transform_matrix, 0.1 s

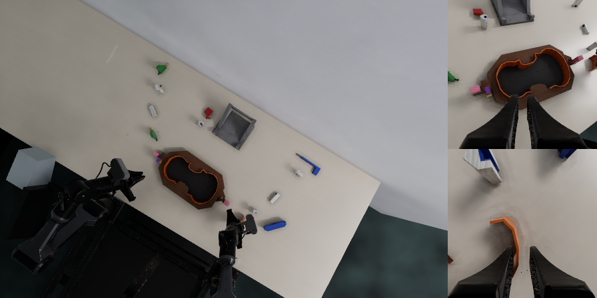R 225 -245 40, 11 -15 -98, -69 -72 3, 18. L 227 186 252, 51 -46 -73, -42 -87 25, 11. Camera 399 -84 1314, 7 5 -100, 50 -86 -1
right matrix: 0.712 -0.693 0.112 0.225 -0.678 -0.720 -0.148 -0.245 0.183 0.030 -0.983 0.040; gripper: 0.018
left matrix: 0.748 -0.423 0.511 0.227 -0.177 -0.870 -0.460 0.186 0.639 0.254 -0.726 0.252; gripper: 0.011

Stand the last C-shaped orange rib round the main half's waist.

right matrix: 0.708 -0.695 0.124 0.226 -0.683 -0.718 -0.132 -0.241 0.181 0.008 -0.983 0.041
left gripper: 0.010
